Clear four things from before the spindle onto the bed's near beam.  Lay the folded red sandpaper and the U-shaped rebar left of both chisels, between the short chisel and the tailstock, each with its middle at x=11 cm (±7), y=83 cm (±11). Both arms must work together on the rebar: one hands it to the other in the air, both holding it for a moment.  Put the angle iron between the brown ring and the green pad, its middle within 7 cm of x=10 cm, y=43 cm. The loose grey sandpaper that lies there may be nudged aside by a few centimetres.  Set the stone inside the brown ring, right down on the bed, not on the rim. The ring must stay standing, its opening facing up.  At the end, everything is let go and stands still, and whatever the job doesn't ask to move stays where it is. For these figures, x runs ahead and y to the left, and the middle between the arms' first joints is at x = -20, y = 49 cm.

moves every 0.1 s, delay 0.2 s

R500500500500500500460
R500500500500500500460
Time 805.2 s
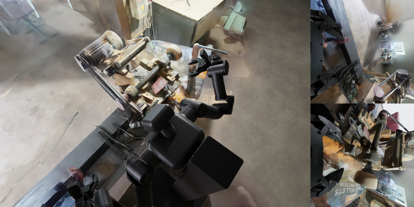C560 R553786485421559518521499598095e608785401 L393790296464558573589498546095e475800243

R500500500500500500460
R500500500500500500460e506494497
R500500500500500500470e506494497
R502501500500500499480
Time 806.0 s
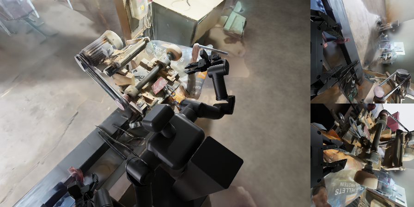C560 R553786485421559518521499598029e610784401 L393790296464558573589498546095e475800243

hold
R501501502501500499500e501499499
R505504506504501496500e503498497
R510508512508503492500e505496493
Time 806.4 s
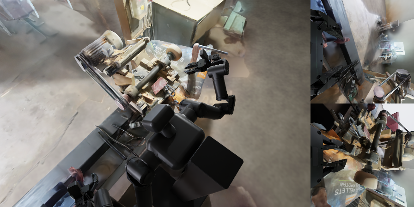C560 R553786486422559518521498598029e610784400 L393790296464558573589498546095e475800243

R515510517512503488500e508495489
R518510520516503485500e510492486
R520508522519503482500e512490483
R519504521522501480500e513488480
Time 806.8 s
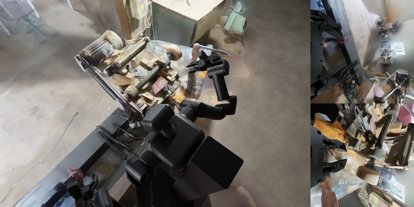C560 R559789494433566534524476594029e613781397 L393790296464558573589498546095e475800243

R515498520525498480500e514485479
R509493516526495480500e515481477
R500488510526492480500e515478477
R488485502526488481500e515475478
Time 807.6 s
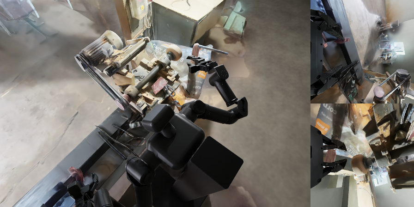C560 R555778503450549571477413544029e624765381 L393790296464558573589498546095e475800243

R452506444513473492500e508467481
R455511436509474494500e506467483
R460514430505474495500e504468486
R467516429501475496500e503471489
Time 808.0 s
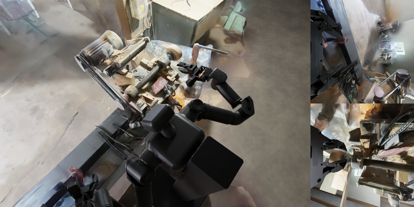C560 R534777481428539558458410509029e627753374 L393790296464558573589498546095e475800243

R475515433499478498500e501474491
R482513439498481499500e500477492
R488511448497485499500e500480494
R493508462497489500500e500485495
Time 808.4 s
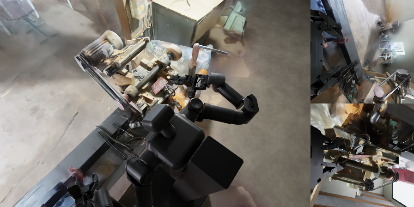C560 R522782453414541531455411493029e628743370 L393790296464558573589498546095e475800243

R497505477498494500500e500491497
R499502491e500497498
R499501496
R500500498
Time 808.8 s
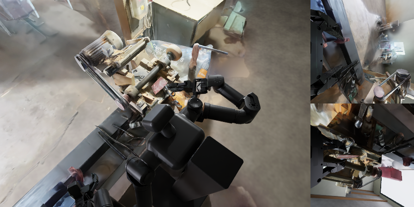C560 R520784443412542521456411491029e628739368 L393790296464558573589498546095e475800243

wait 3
R500500501501498500500e501498506
R500501507502494500500e502494520
R500503515503490500500e502490540
R499504519504485501500e499487555
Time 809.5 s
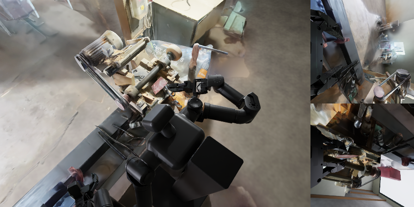C560 R520784443411541518457411488029e628737373 L393790296464558573589498546095e475800243

R495505520503482502500e494487566
R491506521501481502500e487489570
R488506518499481502500e481493568
R486505514497484502500e479497559
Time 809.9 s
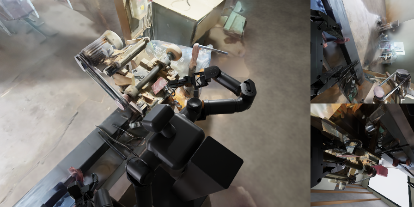C560 R519785451407537498465410474029e626733394 L393790296464558573589498546095e475800243

R486504510497488502500e480500545
R490503506498493502500e486501528
R496502503499497501500e494501512
R500502501
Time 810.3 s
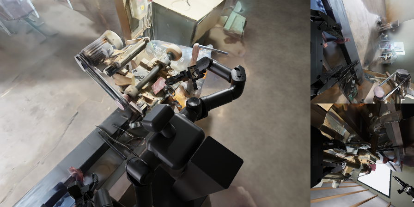C560 R514786455408533480474408471029e619732412 L393790296464558573589498546095e475800243

hold
hold
hold
R500500501500500500471
R500500500500500500471
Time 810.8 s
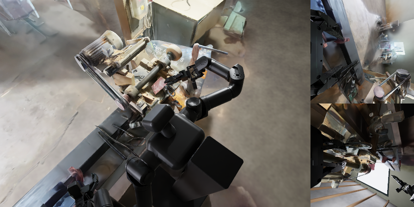C560 R514786455408533479474408472029e618732415 L393790296464558573589498546095e475800243

R500500500500500500481
hold
hold
hold
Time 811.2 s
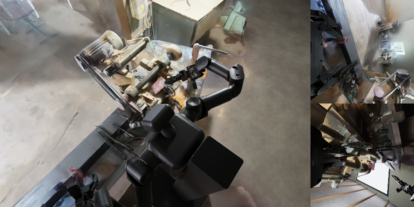C560 R514786455408533479474408472003e618733415 L393790296464558573589498546095e475800243

R491480494500497505497e500501501
R477442482500492514497e499504503
R475432478501490517498e499505503
R488463488501495509498e499503502
R497491497
hold
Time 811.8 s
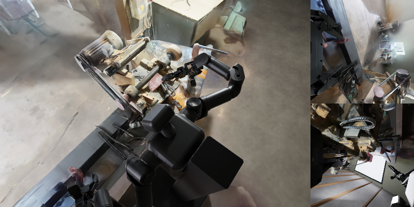C560 R507767449406517470492405470003e618734416 L393790296464558573589498546095e475800243

hold
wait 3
R487499487502495500498e496503507
R457496453507483500498e485510525
R433490413513470500498e470514543
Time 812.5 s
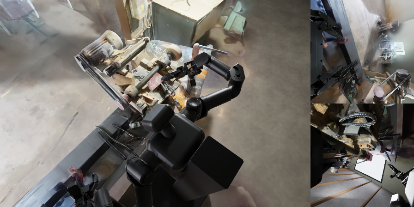C560 R505767447407518469492405469003e615735419 L393790296464558573589498546095e475800243

R435486387518463501498e458511551
R456489391519465501498e457504545
R479493424514476501498e468499530
R493496467507490502498e486499512
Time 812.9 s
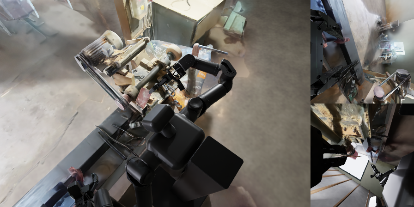C560 R482765408429530437509415449003e606738431 L393790296464558573589498546095e475800243

R498498493
hold
hold
hold
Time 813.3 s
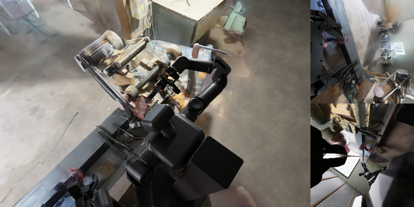C560 R481764400434533433515418445003e599738437 L393790296464558573589498546095e475800243

R494502499e495500504
R478507494502500499498e483499513
R460512484505500498498e466498523
R448517473506500497498e452497529
R444524464506500495498e441497529
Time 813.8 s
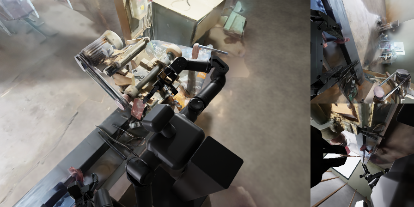C560 R471766399432537436513420441003e592737441 L393790296464558573589498546095e475800243

R447529457506500493498e434497526
R456531453506500491498e433497520
R467531455506500491498e438497513
R479526463505500492498e450498507
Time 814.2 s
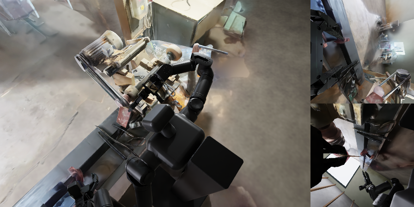C560 R449777385434549443502426433003e571736450 L393790296464558573589498546095e475800243

R490517475503499494498e468499503
R497507488e486500501
R499502496
hold
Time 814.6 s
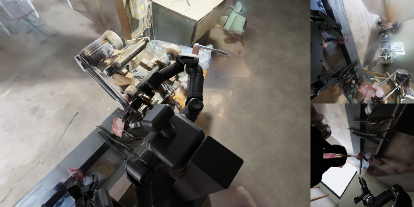C560 R443785375438557446497430429003e556736453 L393790296464558573589498546095e475800243

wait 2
L502502506499503501500e500500500
L507507521498510503500e501502502
L515512541497518505500e503503503
L525514557499524506500e504504504
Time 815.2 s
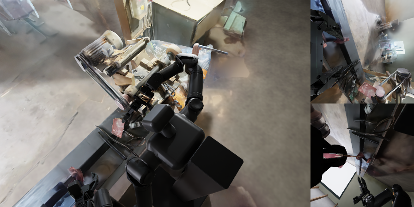C560 R443785375438557446497429429003e555736453 L394791300467558574592501540095e476800244

L535512566501528508500e506505505
L541506567504528509500e507505506
L544500562507526508500e506504505
L539496549508520506500e506503504
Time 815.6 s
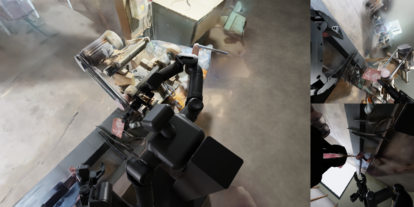C560 R443785375438557446497429429003e555736453 L406795325490555583599513503095e477802246

L526496530506512503500e505502503
L511499512502505501500e503501501
L503500502
hold
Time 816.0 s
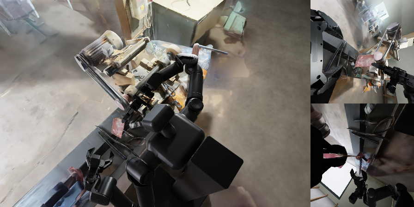C560 R443785375438557446497429429003e555736453 L417793339504548588597520485095e479803247

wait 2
L502502505502501500500e503501501
L507506518505503500500e506502502
L516510534510506498500e510502503
L526510547516508496500e513503504
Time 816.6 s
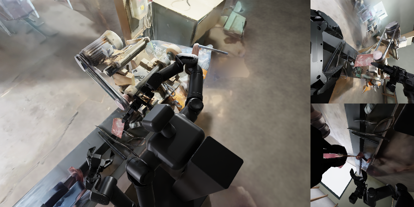C560 R443785375438557446497429429003e555736453 L418794342504545589596522484095e480803247

L532508551520507493500e517503505
L536504549521506490500e517502505
L534499542520503489500e516501504
L527497531516501490500e514500503
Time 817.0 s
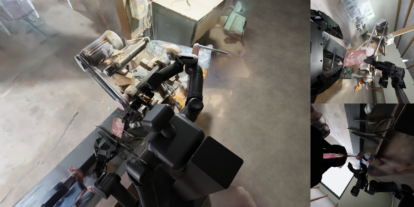C560 R443785375438557446497429429003e555736453 L429795363515518597596520481095e486804249

L518498517510500493500e510500502
L508500507504500497500e505500501
L503501502
hold
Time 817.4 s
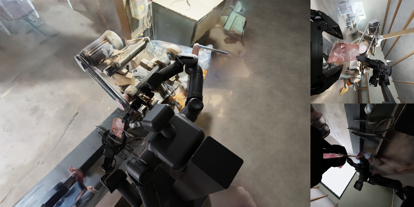C560 R443785375438557446497429429003e555736453 L436794371516501599598514484095e490804250

hold
hold
L500500500500500500460
L499500500500500500460
L499500500500500500460
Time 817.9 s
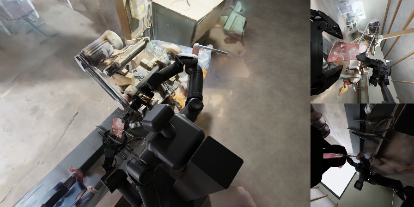C560 R443785375438557446497429429003e555736453 L436794371516501599598514484091e490804250

L500500500500500500460
L502499500500501500460
L502499500500501500460
L502499500500501500460
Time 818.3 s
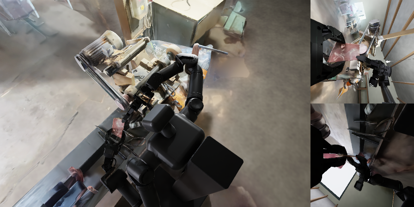C560 R443785375438558447496430429003e555736453 L436794371516501599598514484065e490804250

L502499500
L502499500
L502499500
L502499500
L502499500
L502499500
L502499500
L502499500
L502499500
L502499500
L502499500
L502499500
L502499500
R500499500500500501526 L502499500
R500499500500500501526 L502499500
R501500500500500500520
R501501501500500500508 L498501500
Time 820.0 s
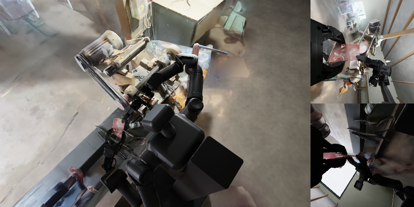C560 R443785375438557446497429429020e555736453 L437794371517501599598514483065e490804250

L498501500
L498501500
L498501500
hold
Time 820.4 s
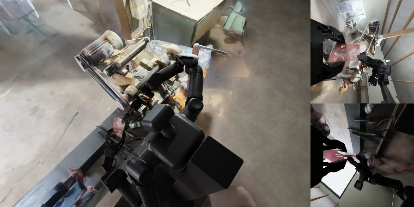C560 R443785375438557446497429429028e558735453 L437794371517501599598514483065e490804250

R507493508e510496499
R522479520e531492497
R524474524e536492495
R510483516e520496497
R501494505
hold
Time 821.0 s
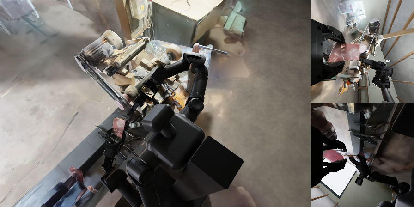C560 R450778382438557446497429429028e565734452 L436794371517501599598514483065e490804250

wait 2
L495508499498497498490e503499499
L481530497492490493490e507496496
L467561489485481487490e512492492
L460588475478474483490e517488488
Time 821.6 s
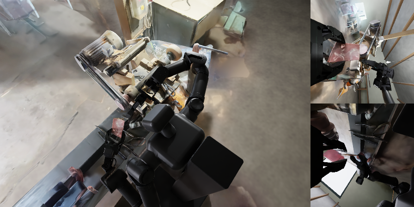C560 R450778382438557446497429429028e566734452 L432799371510505599599509490065e491803249

L463607456472472482490e518486487
L473610439470473485490e518485487
L484600429471475488490e517485488
L496579434476481491490e514487490
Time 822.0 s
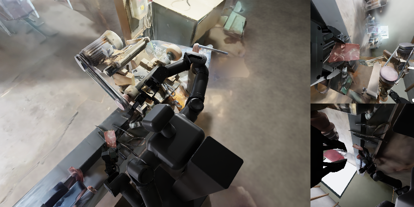C560 R450778382438557446497429429028e566734452 L415840354475543587595491531065e497799245

L502547456485489495490e509491494
L504518482494496497490e504496498
L504504497
hold
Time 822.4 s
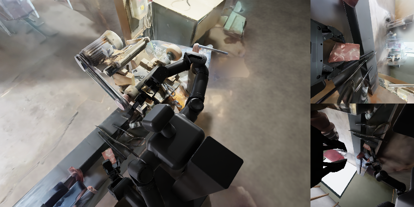C560 R450778382438557446497429429028e566734452 L413862335465564568586494551065e501795242

hold
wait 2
L501506500497498500490e499501501
L501515497491495501490e497503502
L502515497491495502490e496503502
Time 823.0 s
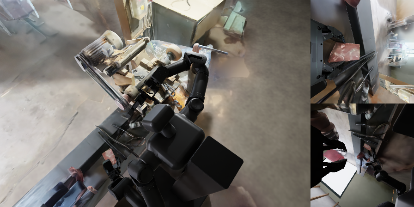C560 R450778382438557446497429429028e566734452 L414863334464566566585494552065e501795242

L503506501496498501490e498502501
L503503501
L502502501
L502502500
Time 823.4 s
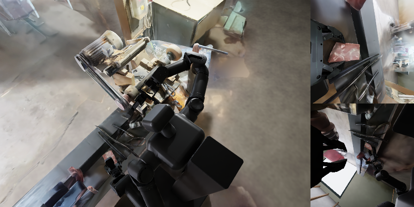C560 R450778382438557446497429429028e566734452 L413866333459570559583501556065e500796243

L502502500
L502502501
L502501501
L502501500
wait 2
L501501500500500499524
L501500500500500499524
L500500500500500500521
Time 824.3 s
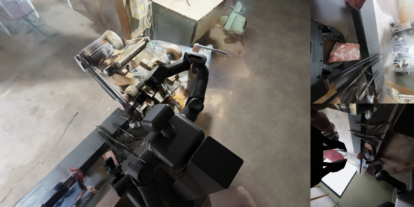C560 R450778382438557446497429429028e566734452 L414867334460570559583500556066e500796243

L497498500500500501510e497498496
L497499499e497498496
L498499499
L498499499
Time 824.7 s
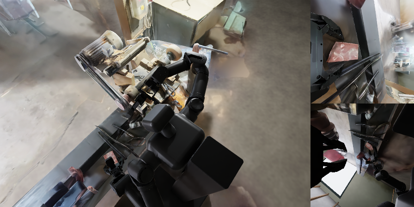C560 R450778382438557446497429429028e566734452 L414867334461571559583499556088e499796242

hold
hold
L500487499e503497498
L502466496e506493495
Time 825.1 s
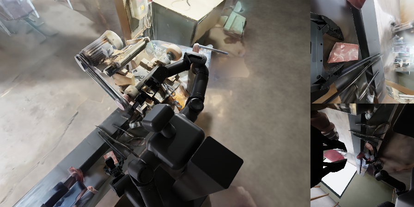C560 R450778382438557446497429429028e566734452 L414867334460571559583500556088e499795242

L503460496e507491494
L501478498e505494496
L501495499
hold
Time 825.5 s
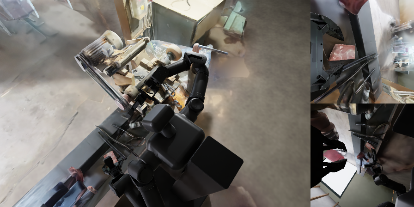C560 R450778382438557446497429429028e566734452 L414855332460570559583500556088e500794241

hold
hold
hold
R500500500500500500538 L501499500500500500474
R500500500500500500538 L501499500500500500474
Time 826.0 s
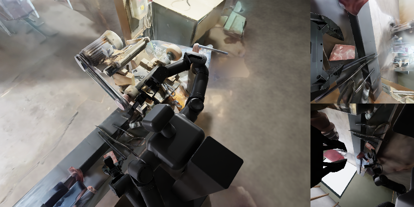C560 R450778382438557446497429429028e566734452 L415856332460571559583500556088e501793241

R500500500500500500528 L500500500500500500478
R500500500500500500511 L500500500500500500491
hold
hold
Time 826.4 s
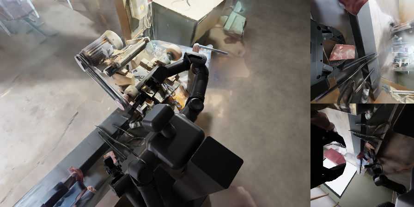C560 R450778382438557446497429429065e566734452 L415855332460571559583500556062e501793240

hold
R501499502e503501500
R504496508500503501500e511504498
R507492518500506502500e523507495
R513490527500508502500e534510492
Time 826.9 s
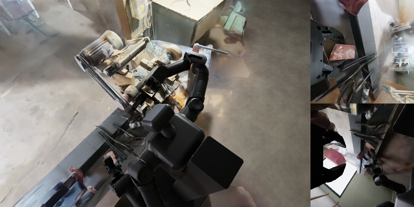C560 R451777383436556447497429429065e569734451 L415855332460571559583500556062e501793240

R519491537501511502500e543510486
R526494544504513501500e551507480
R534499550507515499500e555500473
R541502553509516497500e557493465
